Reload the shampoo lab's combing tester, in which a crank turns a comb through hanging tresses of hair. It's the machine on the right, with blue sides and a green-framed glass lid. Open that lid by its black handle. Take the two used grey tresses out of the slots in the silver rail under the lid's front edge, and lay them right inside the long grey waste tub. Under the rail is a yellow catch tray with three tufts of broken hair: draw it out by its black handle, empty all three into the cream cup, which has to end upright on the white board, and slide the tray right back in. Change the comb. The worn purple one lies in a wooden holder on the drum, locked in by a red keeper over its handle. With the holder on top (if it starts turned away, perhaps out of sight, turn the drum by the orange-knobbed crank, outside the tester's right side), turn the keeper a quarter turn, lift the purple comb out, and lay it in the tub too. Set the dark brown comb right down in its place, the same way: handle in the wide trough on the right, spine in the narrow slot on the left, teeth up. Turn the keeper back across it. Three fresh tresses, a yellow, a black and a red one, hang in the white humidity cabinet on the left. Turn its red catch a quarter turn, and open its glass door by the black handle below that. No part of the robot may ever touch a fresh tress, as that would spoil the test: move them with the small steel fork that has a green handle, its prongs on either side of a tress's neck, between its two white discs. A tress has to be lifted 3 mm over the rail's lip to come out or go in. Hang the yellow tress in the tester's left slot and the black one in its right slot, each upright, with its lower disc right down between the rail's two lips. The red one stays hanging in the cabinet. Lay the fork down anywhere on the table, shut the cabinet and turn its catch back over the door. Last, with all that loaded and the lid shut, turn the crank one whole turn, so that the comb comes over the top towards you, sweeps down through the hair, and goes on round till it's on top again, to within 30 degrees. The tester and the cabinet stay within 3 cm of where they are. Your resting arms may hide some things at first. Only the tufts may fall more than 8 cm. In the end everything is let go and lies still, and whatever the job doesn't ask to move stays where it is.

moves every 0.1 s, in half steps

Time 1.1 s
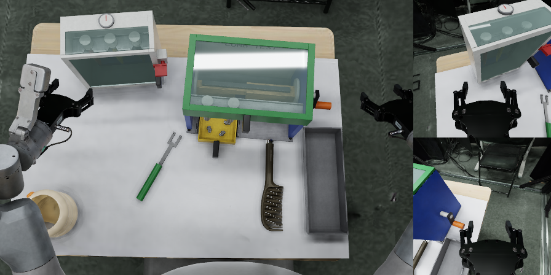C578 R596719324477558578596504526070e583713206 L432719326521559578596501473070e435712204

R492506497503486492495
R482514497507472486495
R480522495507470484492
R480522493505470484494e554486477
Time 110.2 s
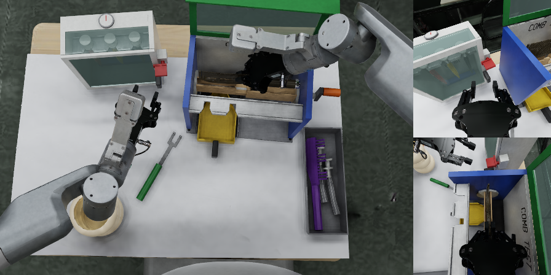C578 R519713329438578505508500600005e611650266 L471718324519543588596512473037e392668227

L503504512493484491500
L501508510492486493500
L493510514490480493500e521532513
L501506512492482493500e523534514
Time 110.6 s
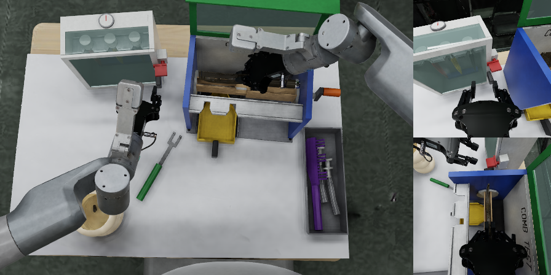C578 R519713329438578505508500600005e611650266 L470719326509548587599506486037e396674230

L502506506494490496500
L502506506494490496500
L495506510494484496500
L501506510492484493500
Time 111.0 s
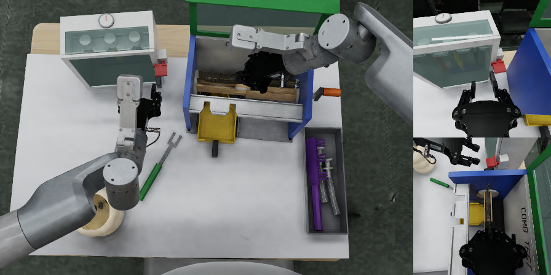C578 R519713329438578505508500600005e611650266 L469721327502552585600503495037e399678232

L501506510492486493500
L501500508496492496500
L502500504
hold
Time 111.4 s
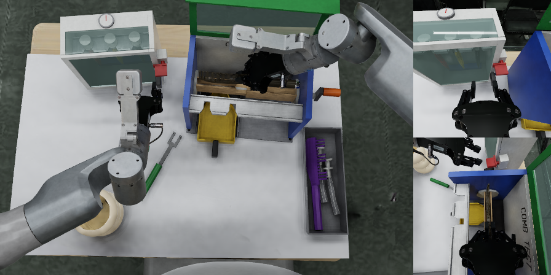C578 R519713329438578505508500600005e611650265 L469722328499554584600500500037e401679234

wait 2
R500504500500500502496
R498510500502500504496
R500514502502500504496
R502510502
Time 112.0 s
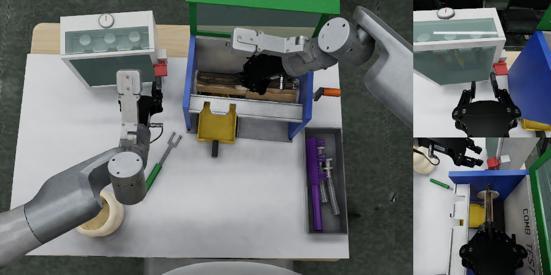C578 R519715329436577505507500600005e611652265 L469722328499554584600500500037e401680234

R504510502
R502512502
R502512502
R502512500
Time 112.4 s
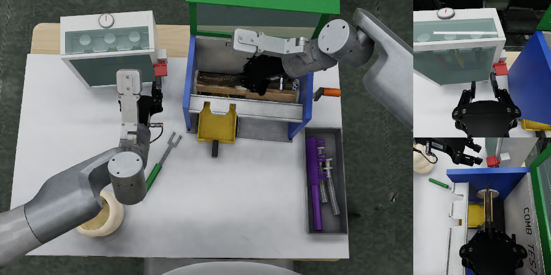C578 R519717329436577505507500600005e611653265 L469722328499554584600500500037e401680234

R502514500
R502516500
R502516500
R502516500
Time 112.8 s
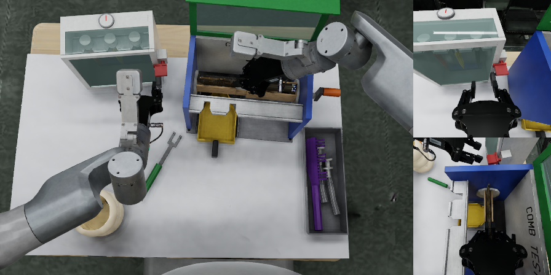C578 R519719329436576505507500600005e610653265 L469722328499554584600500500037e401680234

R504514502
R502514502
R502514500
R502514500
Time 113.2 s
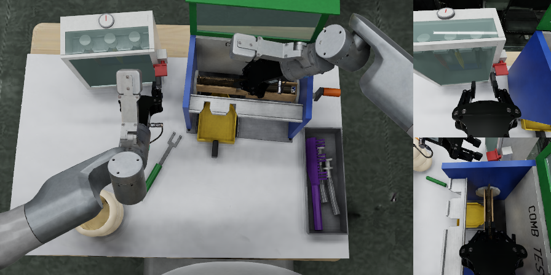C578 R519721329436576505507500600005e610654265 L469722328499554584600500500037e401680234

R502510500
R504508500
R504506500
R504506500
R504506500
R504506500
R504506500
R500500500
hold
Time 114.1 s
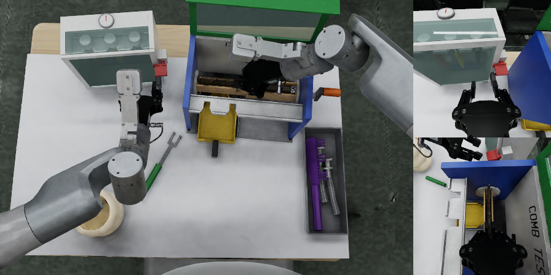C578 R519721329436576505507500600005e610655265 L469722328499554584600500500037e401680234

hold
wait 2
R500500500500500500518
R500500500500500500518
R500500500500500502514
